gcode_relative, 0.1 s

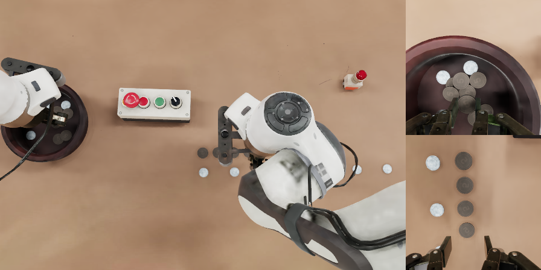R 395 -250 52, 1 -1 -100, 100 3 1, 50. L 452 243 62, 6 0 -100, -20 -98 -1, 27. Camera 267 -113 892, 18 -2 -98, 2 -100 2

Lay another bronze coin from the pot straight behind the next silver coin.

T1 G91 G1 X0.0 Y1.8 Z12.2 A4.3 B0.1 C0.0 S49.8
T2 G91 G1 X-0.1 Y0.8 Z11.1 A-0.6 B0.4 C2.4 S0.3
